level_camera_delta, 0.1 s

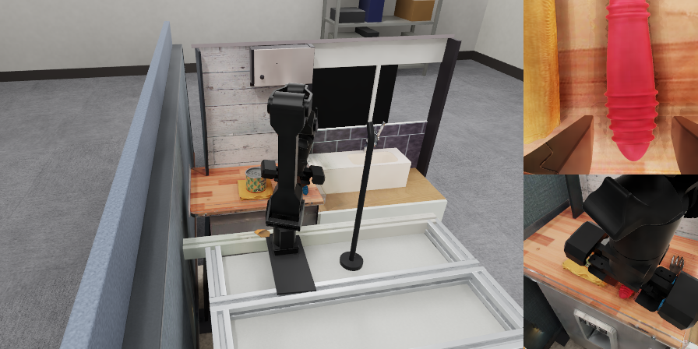R 76 651 968, -19 97 16, 98 18 7, 36. Camera 677, 0 52 85, 100 0 0

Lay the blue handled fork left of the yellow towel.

R509473499500498496505
